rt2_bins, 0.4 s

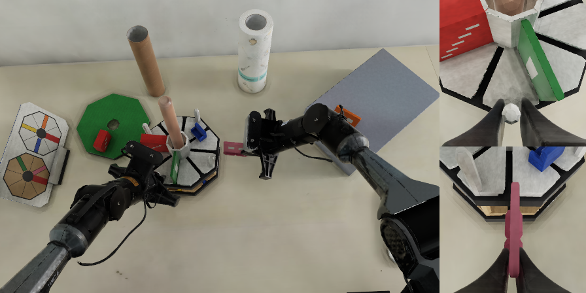R 375 -47 115, 11 59 -80, 99 -16 2, 6. L 312 165 124, 44 -26 -86, -50 -87 0, 13. Camera 70 22 865, 39 0 -92, -5 -100 -2

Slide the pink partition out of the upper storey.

0 128 128 128 128 128 128 255 128 128 128 128 128 128 255
